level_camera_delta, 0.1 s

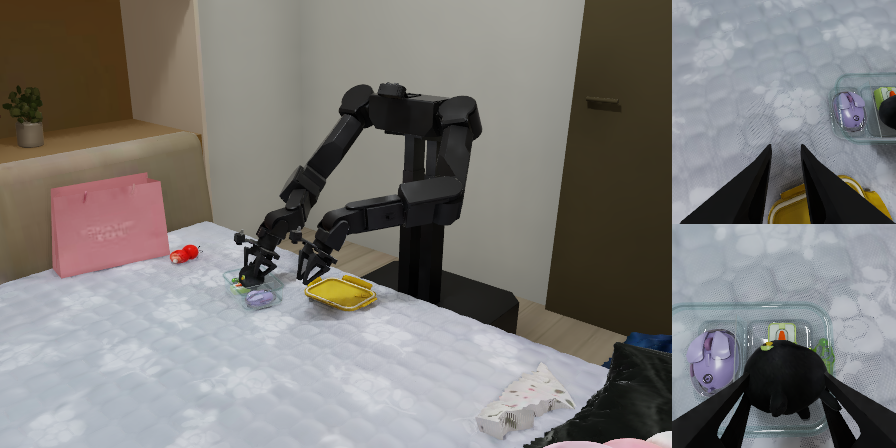R -250 769 1672, -45 86 -24, -49 -1 87, 68. L -87 700 1495, -52 81 -29, -48 1 87, 33. Camera 818, 0 34 94, 100 0 0

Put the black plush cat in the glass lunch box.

R508504498500499498495 L501501498500499500499
